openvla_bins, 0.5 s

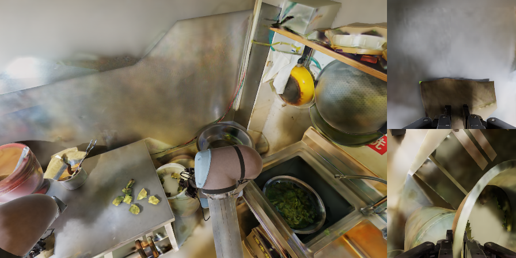R -58 386 1190, -40 50 77, -82 -57 -5, 14. L -711 555 866, 1 70 72, 42 64 -64, 18. Camera 1018, -1 -70 -72

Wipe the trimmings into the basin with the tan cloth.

128 128 128 128 128 128 0 131 125 130 128 128 128 51
